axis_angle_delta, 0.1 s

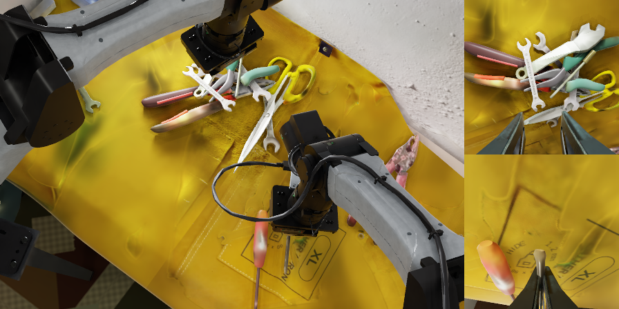R 172 -175 28, -22 -4 -97, 22 -97 -1, 5. L 363 27 136, 5 -4 -100, 81 -59 6, 34. Camera 2 -3 845, 30 -5 -95, 30 -94 14

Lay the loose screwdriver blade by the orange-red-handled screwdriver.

right position: -0.5 -0.2 -0.9; rotation: -0.49 0.85 -0.17 2.2; gripper: 0.0
left position: -0.7 -0.1 -0.7; rotation: 0.13 0.52 0.84 6.0; gripper: 3.4
